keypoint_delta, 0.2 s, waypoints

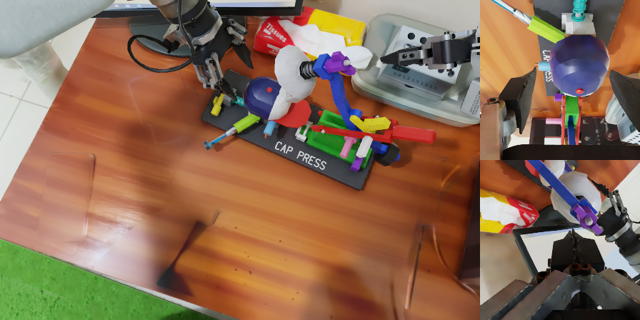R 192 524 307, -62 73 30, -77 -48 -42, 0. L 3 702 368, 45 86 -22, 44 1 90, 64. Camera 842, 0 95 31, 100 0 0

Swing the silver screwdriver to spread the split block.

R500500500 L479515484482500461516502535
